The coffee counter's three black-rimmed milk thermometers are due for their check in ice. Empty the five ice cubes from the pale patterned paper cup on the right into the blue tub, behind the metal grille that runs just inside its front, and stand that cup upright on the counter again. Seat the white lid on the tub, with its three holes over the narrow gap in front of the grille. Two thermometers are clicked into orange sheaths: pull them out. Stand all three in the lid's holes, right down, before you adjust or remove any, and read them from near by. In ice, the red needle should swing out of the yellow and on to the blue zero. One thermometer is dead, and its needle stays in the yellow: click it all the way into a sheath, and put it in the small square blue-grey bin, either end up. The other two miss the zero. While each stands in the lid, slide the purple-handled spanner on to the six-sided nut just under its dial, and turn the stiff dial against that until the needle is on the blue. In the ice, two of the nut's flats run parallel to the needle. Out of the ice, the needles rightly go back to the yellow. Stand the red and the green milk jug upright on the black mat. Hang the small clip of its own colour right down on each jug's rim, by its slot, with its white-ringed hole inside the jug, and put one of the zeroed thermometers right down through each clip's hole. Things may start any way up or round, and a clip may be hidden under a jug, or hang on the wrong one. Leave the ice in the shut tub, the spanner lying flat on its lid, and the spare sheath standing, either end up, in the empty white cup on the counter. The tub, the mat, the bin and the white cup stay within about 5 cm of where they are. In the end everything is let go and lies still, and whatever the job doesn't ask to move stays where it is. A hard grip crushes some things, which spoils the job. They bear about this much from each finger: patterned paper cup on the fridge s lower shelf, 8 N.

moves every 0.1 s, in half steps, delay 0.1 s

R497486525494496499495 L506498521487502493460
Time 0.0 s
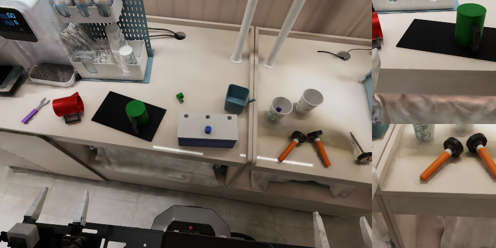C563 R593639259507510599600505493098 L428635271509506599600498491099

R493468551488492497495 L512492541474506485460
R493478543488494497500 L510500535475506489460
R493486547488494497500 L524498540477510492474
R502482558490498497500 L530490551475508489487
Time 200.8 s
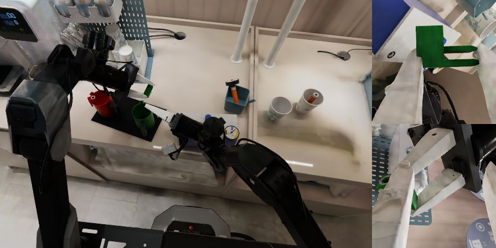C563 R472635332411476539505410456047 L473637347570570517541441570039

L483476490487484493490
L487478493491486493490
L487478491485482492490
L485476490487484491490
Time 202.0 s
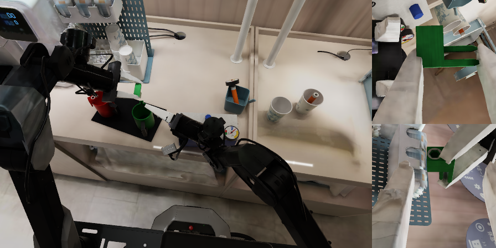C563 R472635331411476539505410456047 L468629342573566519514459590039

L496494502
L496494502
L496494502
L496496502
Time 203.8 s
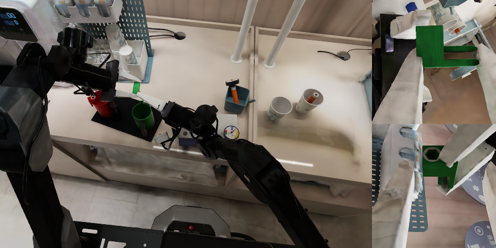C563 R467629338411474538506411455046 L467628342573566520513458590039

R491500511
R489502511
R489502509
R487500507
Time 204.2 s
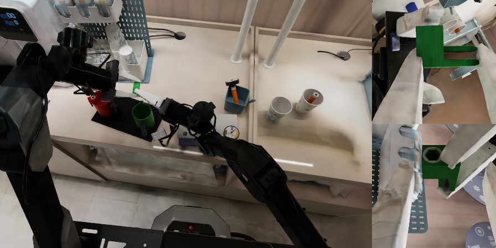C563 R465628340411474539506411455046 L467628342573566520513458590039

R490500505
R496502504498500500460
R500504504498500500460
R500502502498500500469
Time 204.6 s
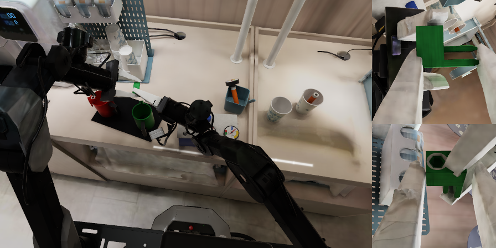C563 R464629341412475539506410456026 L467628342573565520512458590039

R500500500500500500475
R500502500500500500475
R500502500498500500475
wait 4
L500500502500500500520
L500500502500500500520
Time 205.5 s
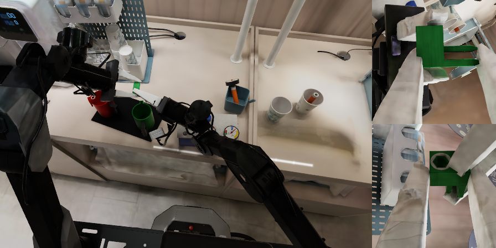C563 R464629341411475539506410457026 L467628341573565520512458590041

L500500500500500500516
hold
hold
hold
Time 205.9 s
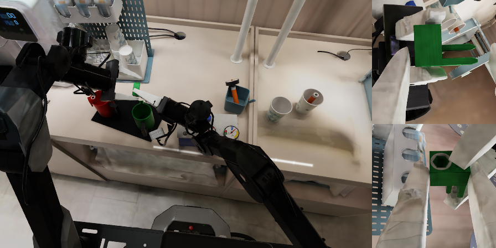C563 R463629341411475539506410457026 L467627342573565520512458590057

hold
L482490498
L463480496500502500500
L442480504
L431486509
L453496509
